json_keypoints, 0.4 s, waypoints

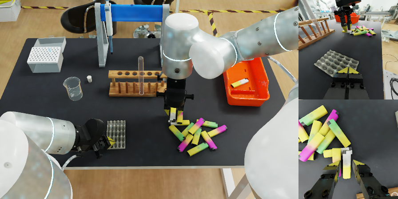R 678 -92 28, -15 -1 -99, 13 99 -3, 33. L 550 138 20, 31 -64 -71, -90 -43 -1, 0. Camera 66 24 859, 63 -2 -78, -2 -100 1
{"right": {"points": [696.0, -90.7, 146.4, 674.8, -118.0, 28.5, 681.8, -65.5, 27.0]}, "left": {"points": [512.6, 214.9, 105.2, 540.5, 134.1, 20.4, 558.6, 142.6, 20.6]}}

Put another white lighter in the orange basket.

{"right": {"points": [693.9, -92.0, 143.5, 672.7, -119.0, 25.6, 679.7, -66.8, 24.1]}, "left": {"points": [512.6, 214.9, 105.3, 540.4, 134.1, 20.5, 558.5, 142.6, 20.6]}}
